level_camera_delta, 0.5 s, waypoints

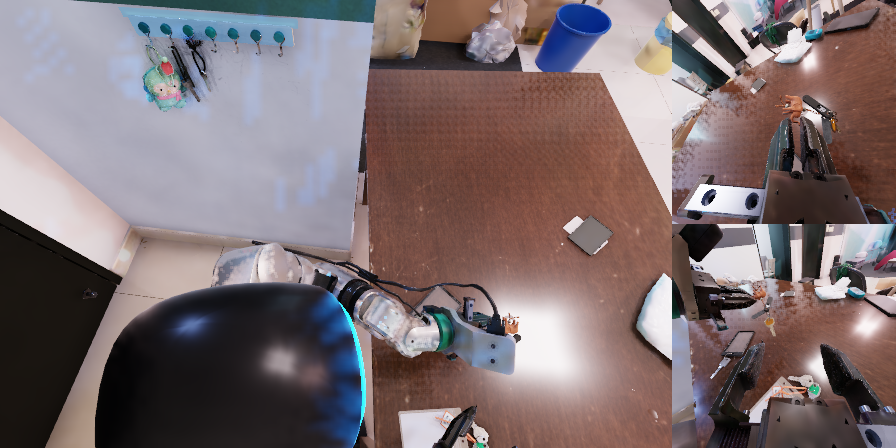R 239 600 -51, 66 14 73, 72 15 -68, 71. L 266 577 106, 92 37 13, -7 47 -88, 10. Camera 711, 0 89 46, 100 0 0

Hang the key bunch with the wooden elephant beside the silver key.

R500500500500500500500 L498494500503497499493
